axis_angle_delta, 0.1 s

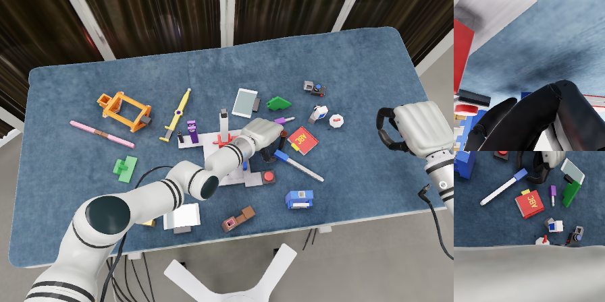R 370 -360 177, 31 47 -83, 92 9 39, 0, tips -13 101 97, -33 107 129, -30 86 77, -42 86 60, -61 81 54. L 405 -166 11, -45 -52 -73, 76 -65 0, 29, tips 10 93 112, 33 118 141, 31 83 84, 45 84 67, 61 81 58. Camera 147 10 760, 35 -5 -93, -14 -99 0

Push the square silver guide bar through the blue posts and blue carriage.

right thumb: 0.0 0.0 0.0; index: 0.0 -0.1 0.0
left position: -0.2 -0.2 -0.3; rotation: 0.61 -0.40 -0.68 0.4; gripper: 2.8; thumb: 0.0 0.0 0.0; index: 0.0 -0.1 0.0
